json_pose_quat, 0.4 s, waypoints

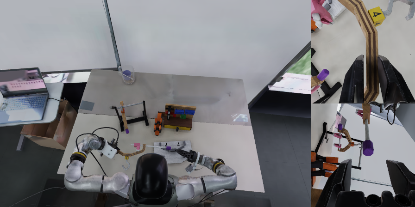R 202 -125 154, 30 95 10, -34 1 94, 42. L 186 197 155, 1 -58 -82, -83 45 -33, 14. Camera -90 -17 1136, 51 2 -86, 4 -100 0
{"right": {"position": [0.202, -0.125, 0.154], "rotation": [0.232, -0.007, 0.671, 0.704], "gripper": 0.042}, "left": {"position": [0.186, 0.197, 0.155], "rotation": [0.138, 0.449, -0.841, 0.269], "gripper": 0.014}}

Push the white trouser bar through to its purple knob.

{"right": {"position": [0.209, -0.079, 0.157], "rotation": [0.239, -0.011, 0.661, 0.712]}, "left": {"gripper": 0.000}}
